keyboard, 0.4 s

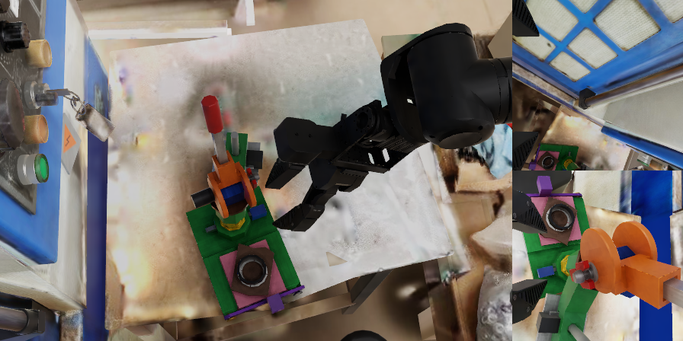R 34 916 307, -50 85 -15, -16 8 98, 58. L -209 511 -73, -32 84 44, 81 0 59, 108. Camera 1039, 0 93 37, 100 0 0

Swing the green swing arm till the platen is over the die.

R> a6 r26 w51 i2 q3 j1 x26
